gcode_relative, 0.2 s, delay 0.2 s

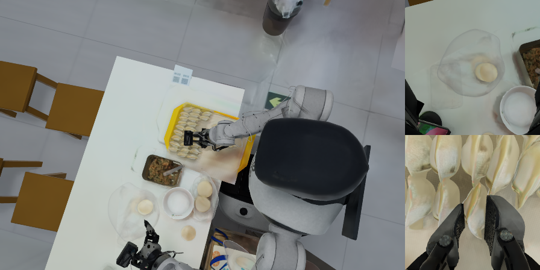R 352 -96 27, 49 12 -86, 24 -97 0, 20. L 461 346 352, 80 -23 -56, -27 -96 1, 120. Camera 289 85 1365, 3 -15 -99, -97 -26 1

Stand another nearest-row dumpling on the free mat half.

T1 G91 G1 X-6.5 Y-1.5 Z11.1 A0.0 B0.0 C0.0 S18.4
